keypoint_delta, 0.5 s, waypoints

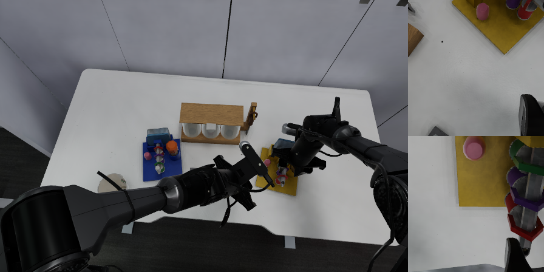R 255 727 228, -5 99 -15, 96 1 -27, 39. L 102 646 174, 43 86 27, 53 0 -85, 13. Camera 858, 0 91 42, 100 0 0

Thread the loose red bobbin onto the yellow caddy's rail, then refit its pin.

R555474514508503542517503542 L565519512499499498508499489
